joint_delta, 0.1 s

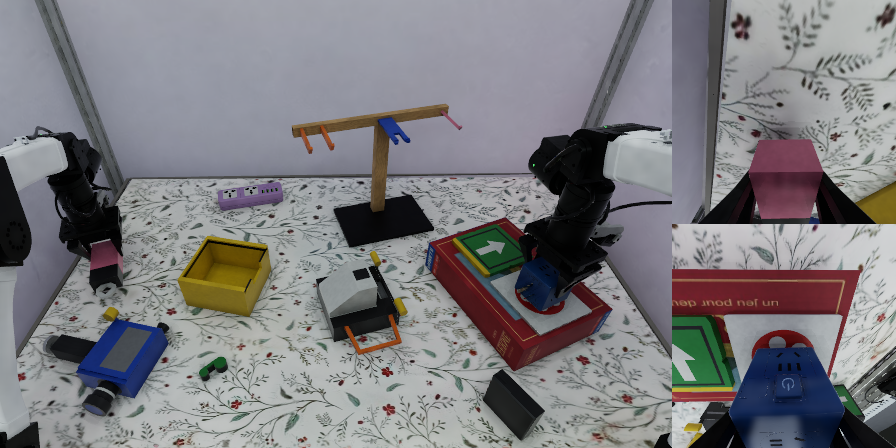R joints 12 101 83 -73 -2 75, 310 -331 118, -1 2 -100, -90 -44 0, 59. L joints 11 134 115 -70 1 -11, 450 483 39, 1 -1 -100, 36 -93 1, 50. Camera -166 0 647, 76 2 -65, 1 -100 -1

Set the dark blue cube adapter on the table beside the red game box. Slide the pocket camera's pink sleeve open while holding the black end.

R495505613410504473485 L494485573414500499486
